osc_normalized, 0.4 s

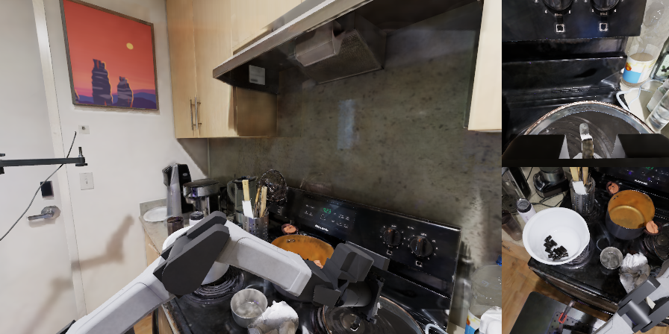R 569 -352 97, 87 -24 -42, -26 -97 1, 10. Camera 29 -444 530, 72 68 -14, 68 -73 -1

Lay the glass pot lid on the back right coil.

[-0.004, 0.001, -0.022, 0.001, 0.008, 0.002, 1.00]
